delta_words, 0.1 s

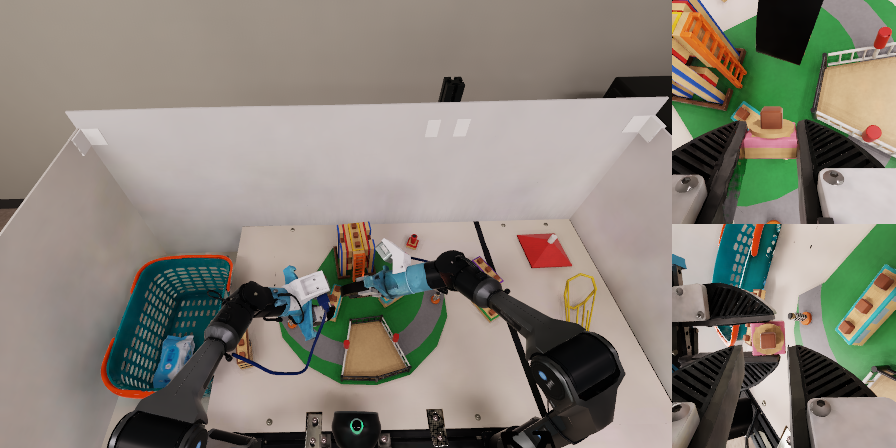R 21 727 380, -85 52 8, 52 79 33, 29. L -36 759 375, 58 72 37, 34 19 -92, 31. Camera 905, -1 78 63, 100 1 0

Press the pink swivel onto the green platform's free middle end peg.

R left 1 down 3 near 1 tipaway 0 close 1 L right 0 tipaway 0 close 31
